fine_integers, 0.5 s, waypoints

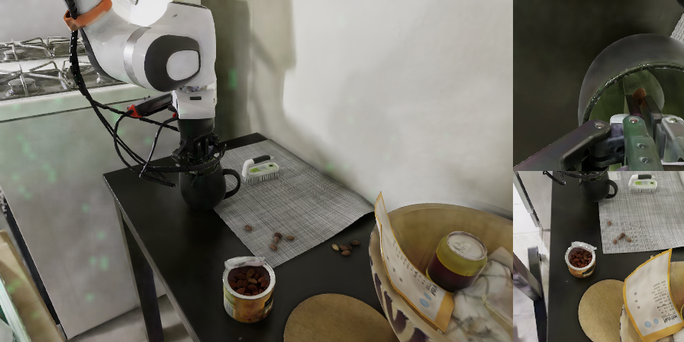R 467 98 85, 0 0 -100, 98 21 -1, 8. Camera 107 -428 500, 61 59 -53, 71 -70 5
46658,9825,8483,-19685,-24446,64,788

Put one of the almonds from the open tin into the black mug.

47128,10083,9166,-19649,-24505,62,0
